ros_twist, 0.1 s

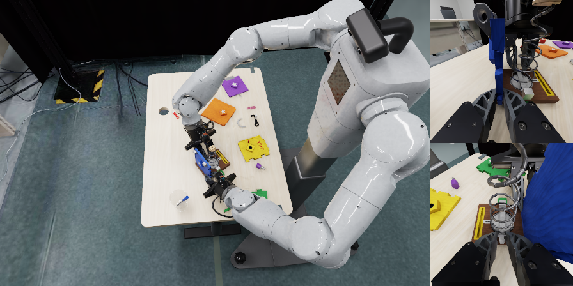R 416 -74 31, -30 49 -82, 85 52 0, 17. L 420 15 28, 45 -74 -50, -86 -52 -1, 8. Camera 428 470 1071, -4 -50 -86, -100 9 0

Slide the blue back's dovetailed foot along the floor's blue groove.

right_twist: {linear: {x: -0.003, y: 0.001, z: -0.001}, angular: {x: 0.00, y: 0.00, z: 0.00}}
right_gripper: {position: 0.029}
left_twist: {linear: {x: 0.000, y: 0.000, z: 0.000}, angular: {x: 0.00, y: 0.00, z: 0.00}}
left_gripper: {position: 0.021}
